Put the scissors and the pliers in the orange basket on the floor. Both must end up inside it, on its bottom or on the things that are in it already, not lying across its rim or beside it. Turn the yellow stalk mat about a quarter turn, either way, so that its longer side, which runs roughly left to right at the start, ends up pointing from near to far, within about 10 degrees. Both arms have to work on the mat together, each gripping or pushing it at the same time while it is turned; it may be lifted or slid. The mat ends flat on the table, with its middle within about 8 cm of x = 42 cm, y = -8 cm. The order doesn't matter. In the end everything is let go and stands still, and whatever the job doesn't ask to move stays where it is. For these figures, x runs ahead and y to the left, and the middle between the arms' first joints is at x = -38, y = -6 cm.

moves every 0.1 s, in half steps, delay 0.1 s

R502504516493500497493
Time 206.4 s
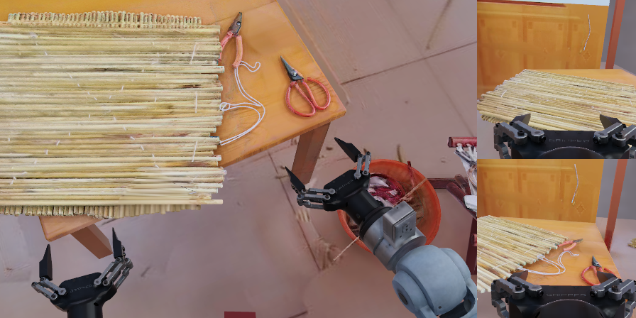C566 R531706343451530582585497552104e612680203 L436701306477525594597496524104e483682150

R503508531486502492493
R506500556479502487483e514540594
R507502569474502485486e514548626
R502490555487502490491
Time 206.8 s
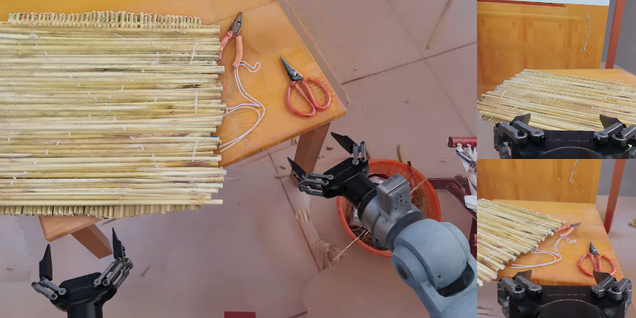C566 R532710350454546576586499552091e614684215 L436701306477525594597496524104e483682150

R502496555485502490485
R508516561472502484487e670400759
R513514555478500480491e638394731
R519524561473502476485e590378729
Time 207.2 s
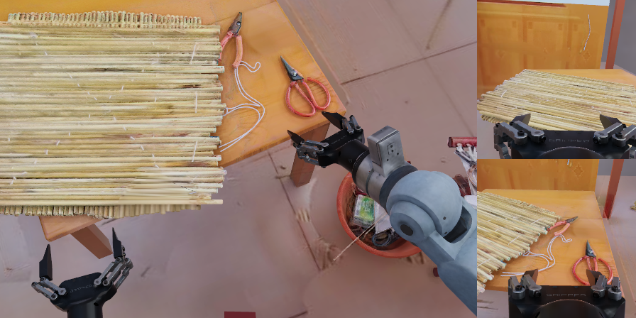C566 R531709360457557570586502551074e628680245 L436701306477525594597496524104e483682150

R520520575471502476487e544376713
R512506561483502484491
R510504562484502485485
R501524556472502484487e481396634
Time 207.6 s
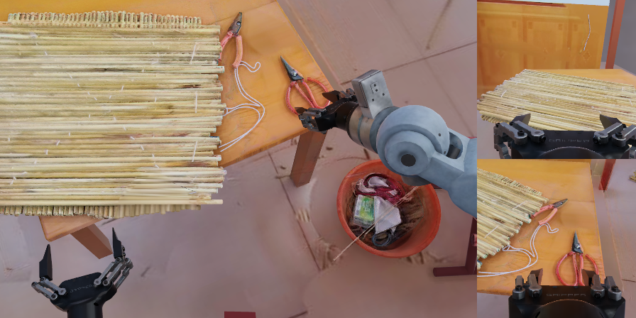C566 R534713370466574558587501549059e638660281 L436701306477525594597496524104e483682150

R514502563486504486491
R515504566484504485495
R504524555474502485500e453384608
R513506565484504487500e456396588
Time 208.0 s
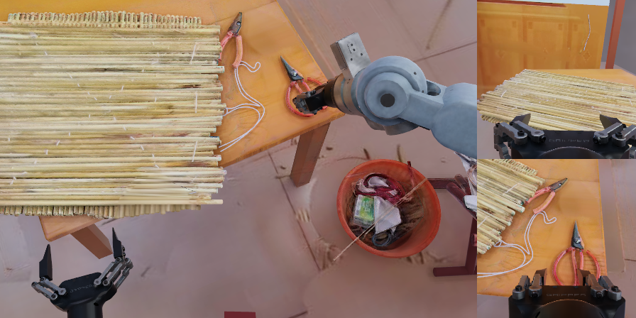C566 R533718378474586544587502549047e632644301 L436701306477525594597496524104e483682150

R514506562486504486500e450408573
R505516547484502487500
R504510545487502489500
R508508540490502492500
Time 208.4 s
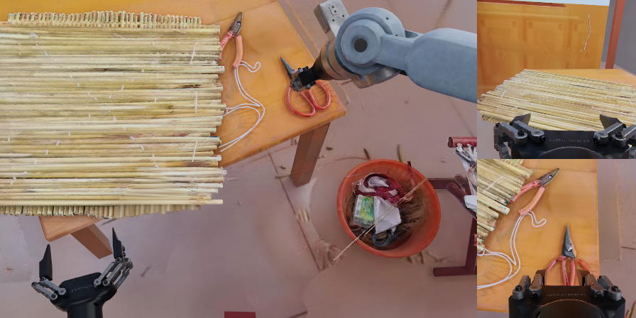C566 R533721388481593533588501547046e622626317 L436701306477525594597496524104e483682150

R505506530492502493500
R506506524494502493500
R502506518495500496500
R503508514495502496500
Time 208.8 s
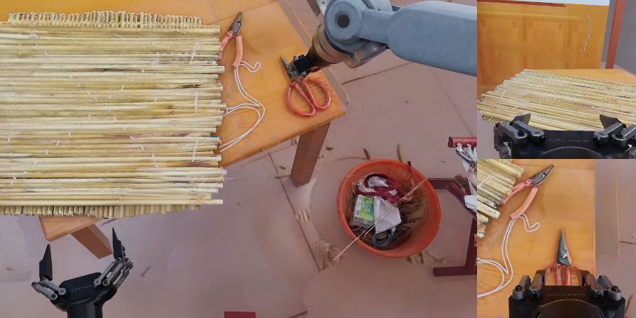C566 R533723392485595527589500546046e613616323 L436701306477525594597496524104e483682150

R501508513493502495500e458460520
R499508514493500495500e451456521
R503502519
R506498513
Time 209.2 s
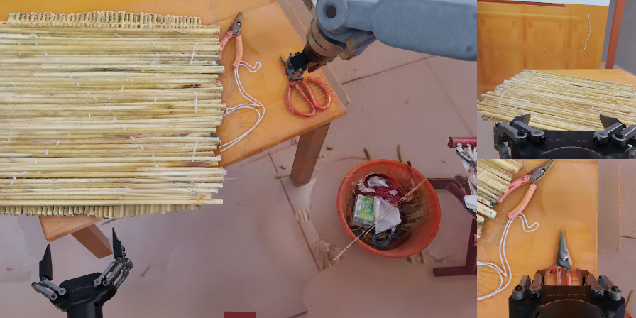C566 R533725394488597523589500546046e605609327 L436701306477525594597496524104e483682150

R503500503e493490502
Re493490502
R499498504
R497496503
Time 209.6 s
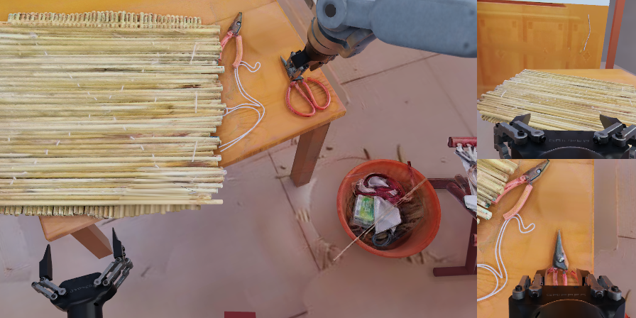C566 R534725395489597523589500546046e604608327 L436701306477525594597496524104e483682150

hold
hold
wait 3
R501506503
R499512504500502500500
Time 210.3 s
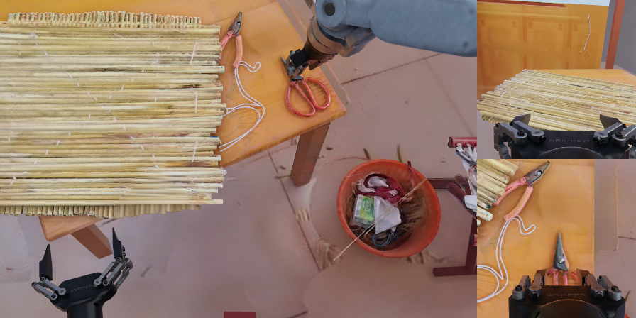C566 R533725395488597523589500546046e603607327 L436701306477525594597496524104e483682150

R500512504e478482506
R501514503e471478508
R505510509501502498500
R502508507
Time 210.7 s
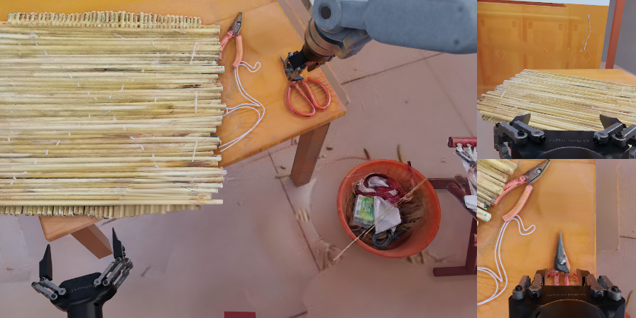C566 R532727396489597523589500545046e600605328 L436701306477525594597496524104e483682150

R500512504
R501518503e472484506
R502514501e469478507
R504508506
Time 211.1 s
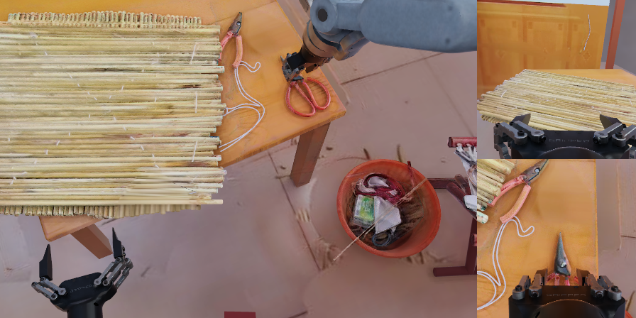C566 R532729396488597523590500544046e596604329 L436701306477525594597496524104e483682150

R501510509
R500512504
R503512499e477486504
R502510501e473482504
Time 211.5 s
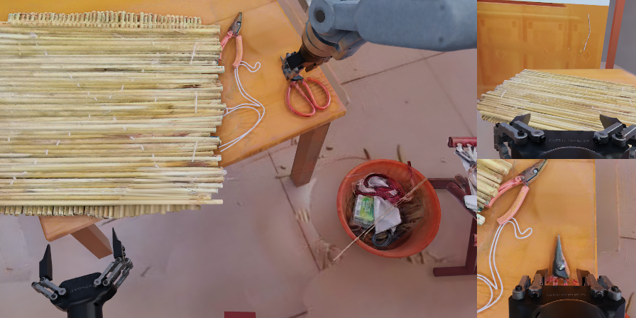C566 R532731397489597523590500544046e594603330 L436701306477525594597496524104e483682150

R503506503
R502506505
R501508503
R500510500e477490504
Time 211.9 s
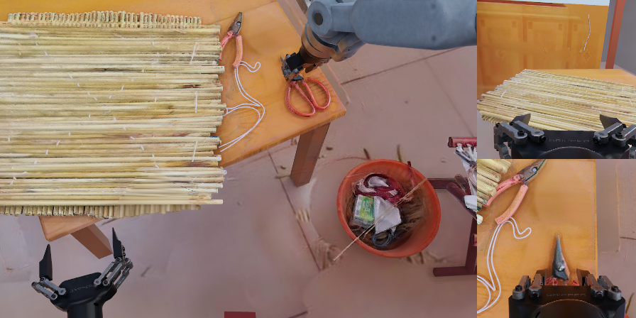C566 R532732398489597523590500544046e590601330 L436701306477525594597496524104e483682150

R501512498e473488502
R500500500500500500500
R500500500
hold
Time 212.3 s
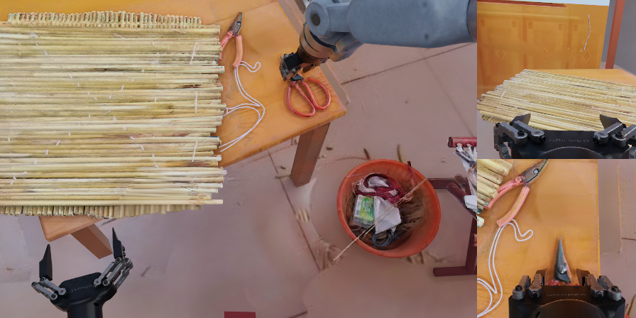C566 R531732398488596523590501544046e587599331 L436701306477525594597496524104e483682150

R504502500
hold
R503502499501500498460
R503502499501500498460
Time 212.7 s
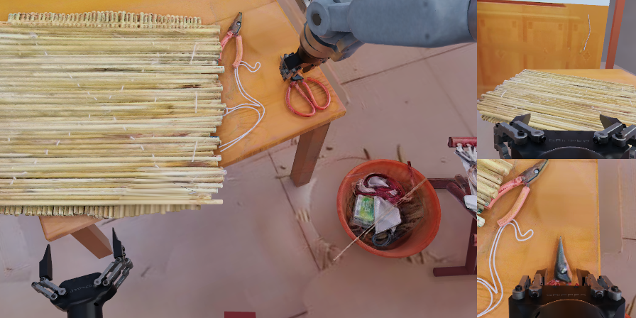C566 R531732398488596523590501544046e587599331 L436701306477525594597496524104e483682150

R501502498500500500466
R501502498500500500472
R501502498500500500472
R501500498500500500472
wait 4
R503478499
R505454498
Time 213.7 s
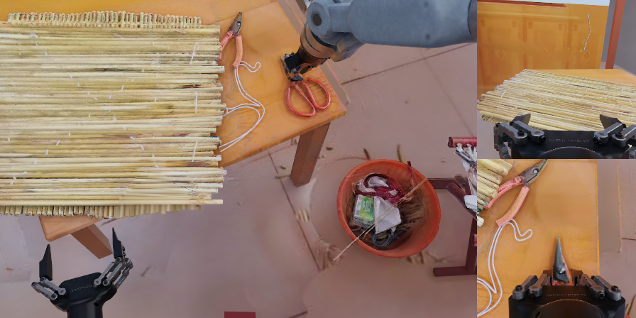C566 R531732398488597523590500544029e588599330 L436701306477525594597496524104e483682150

R527448496501498498490
R550458488501494498490
R564470480501492496490
R561484477502486494490e523456481
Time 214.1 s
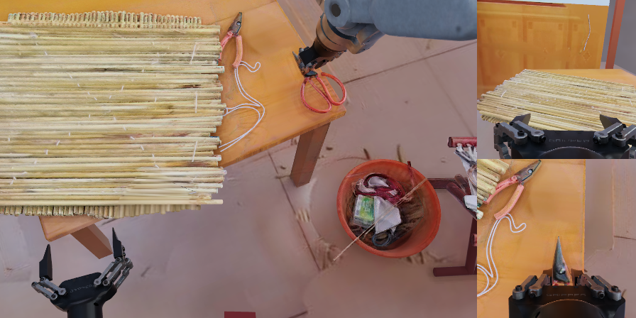C566 R539724396489597523588498547029e594592328 L436701306477525594597496524104e483682150

R559496476501478492490e509458484
R566502479501476487490
R566506481503478488490
R563510478503478488490
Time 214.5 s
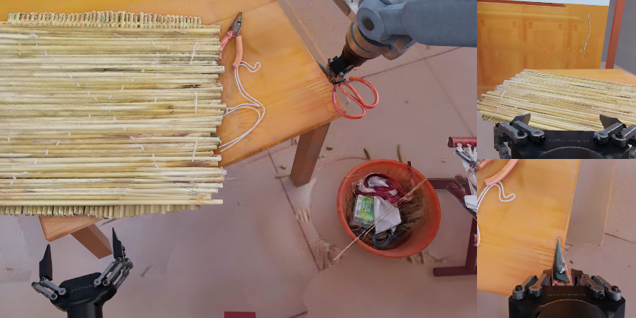C566 R553724391493597523580492560029e599586324 L436701306477525594597496524104e483682150

R561512477502478490490e502474490
R557516475502478490490e492474493
R562518475503478488490
R556522473502478490490
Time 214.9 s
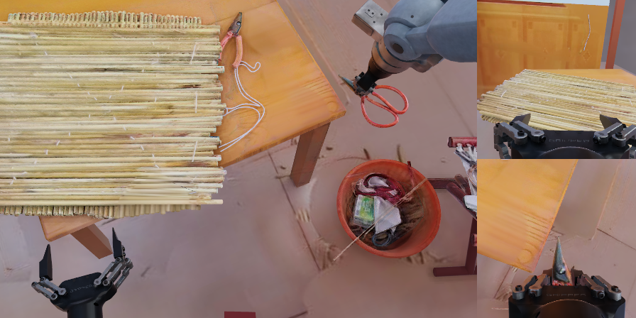C566 R566727386497597524568485572029e601583322 L436701306477525594597496524104e483682150

R553528469502478490490
R549532468503478488490e497500501
R548534465500478489490e499504502
R544538464498476493490
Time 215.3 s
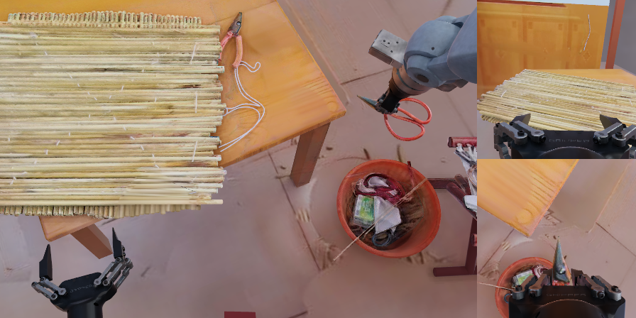C566 R577733380501597525553478582029e603583322 L436701306477525594597496524104e483682150

R542544461496476499490
R543548457496478500490
R527530476498488499490e530522495
R521532474498486499490e535526494
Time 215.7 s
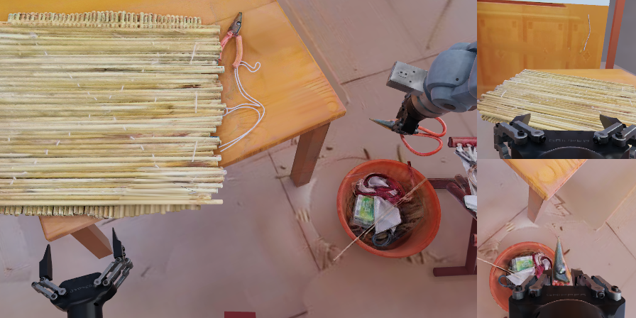C566 R586742372499597523538479590029e605586322 L436701306477525594597496524104e483682150

R516540470497478503490
R528550457495478502490
R525532475497488501490
R521534478497486501490e528530494
